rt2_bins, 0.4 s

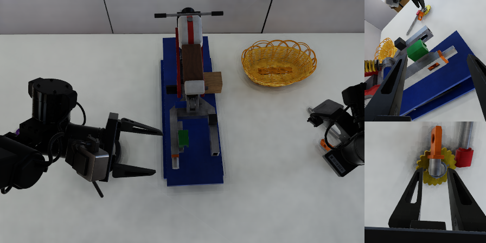R 291 -310 47, 29 -9 -95, 55 -79 25, 29. L 243 71 151, -3 -97 -25, -76 18 -62, 69. Camera 37 12 684, 45 1 -89, 2 -100 0

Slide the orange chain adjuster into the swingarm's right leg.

0 130 127 120 128 127 128 178 128 128 128 128 128 128 70
